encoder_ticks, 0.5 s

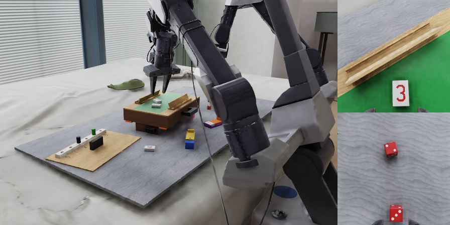R joints 23 109 -56 5 -12 5, 327 -210 66, 13 3 -99, 24 -97 1, 24. L joints -42 121 -105 38 20 -10, 393 53 147, 24 -10 -97, -40 -92 -1, 39. Camera -256 941 436, 54 -78 -32, -82 -57 0
2313,3291,1408,2110,1915,2105,24,1575,3427,857,2480,2278,1940,39

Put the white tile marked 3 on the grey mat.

2313,3291,1408,2110,1915,2105,24,1594,3494,829,2435,2267,1951,34
